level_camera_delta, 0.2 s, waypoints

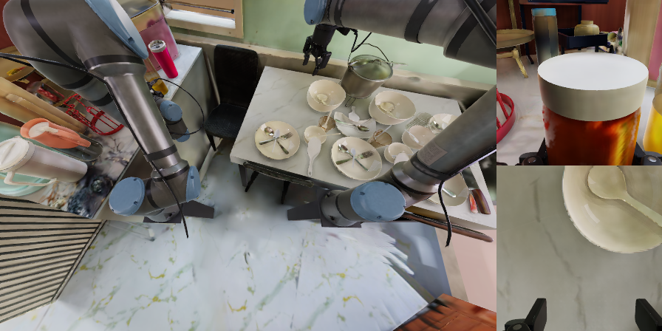R 289 443 679, 0 100 0, 39 0 -92, 79. L -560 542 613, -76 27 59, 61 -2 79, 61. Camera 648, -1 92 38, 100 1 0

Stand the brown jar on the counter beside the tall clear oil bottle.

R500500500500500500501 L499501500501499500486
